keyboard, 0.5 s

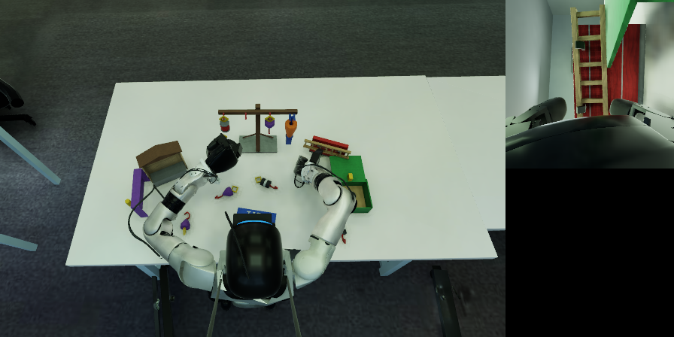R 221 924 556, 55 0 84, -1 100 1, 43, tips -30 60 130, -31 111 124, -56 44 53. L -110 805 533, -14 43 89, 99 -2 17, 27, tips 23 66 122, 29 104 124, 53 41 49. Camera 995, -2 88 48, 100 2 0

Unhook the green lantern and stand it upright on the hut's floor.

R> z5 L> a51 f27 s20 i1 q9 l2 x14
